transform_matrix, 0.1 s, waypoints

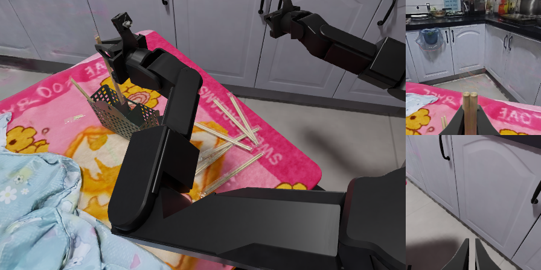R 526 -397 153, 89 -27 -36, -28 -96 0, 5. L 645 122 293, 99 16 -5, 16 -99 -2, 9. Camera 114 388 739, 38 -43 -82, -75 -66 0
right matrix: 0.348 -0.284 0.894 0.526 -0.101 -0.959 -0.265 -0.397 0.932 0.002 -0.362 0.153; gripper: 0.005
left matrix: 0.049 0.160 0.986 0.645 -0.014 -0.987 0.161 0.122 0.999 -0.021 -0.046 0.293; gripper: 0.009

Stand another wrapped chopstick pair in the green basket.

right matrix: 0.350 -0.282 0.893 0.526 -0.100 -0.960 -0.263 -0.397 0.931 0.002 -0.364 0.152
left matrix: 0.070 0.174 0.982 0.643 0.007 -0.985 0.174 0.123 0.998 -0.005 -0.070 0.241; gripper: 0.004
